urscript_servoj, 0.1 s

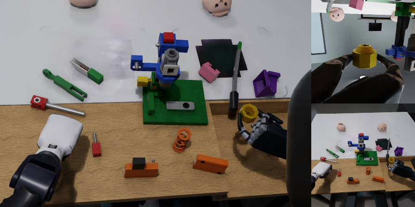R joints -22 -51 44 -12 -120 8 -28, 421 -164 139, 96 26 -10, -26 97 -1, 39, tips -3 91 170, -5 148 186, -16 93 120, -33 96 122, -55 97 120. L joints -12 43 -16 -29 56 10 -44, 399 255 58, 18 0 -98, 91 -39 17, 18, tips 0 113 157, 0 156 167, 8 104 106, 27 105 107, 46 109 110. Camera 3 195 849, 53 -16 -83, -9 -99 13
servoj([-0.3840, -0.8986, 0.7740, -0.2151, -2.0996, 0.1435, -0.4891]) # right
rq_move(141) # right
set_thumb([-0.003, 0.091, 0.170]) # right
set_index([-0.005, 0.148, 0.186]) # right
set_middle([-0.016, 0.093, 0.120]) # right
set_ring([-0.033, 0.096, 0.122]) # right
set_little([-0.055, 0.097, 0.120]) # right
servoj([-0.2041, 0.7584, -0.2804, -0.5058, 0.9718, 0.1690, -0.7660]) # left
rq_move(204) # left
set_thumb([0.000, 0.113, 0.157]) # left
set_index([0.000, 0.156, 0.167]) # left
set_middle([0.008, 0.104, 0.106]) # left
set_ring([0.027, 0.105, 0.107]) # left
set_little([0.046, 0.109, 0.110]) # left

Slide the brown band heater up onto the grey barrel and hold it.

rq_move(255) # right
servoj([-0.1105, 0.7048, -0.2041, -0.5364, 0.8895, 0.1938, -0.6703]) # left
rq_move(255) # left
set_thumb([0.000, 0.112, 0.158]) # left
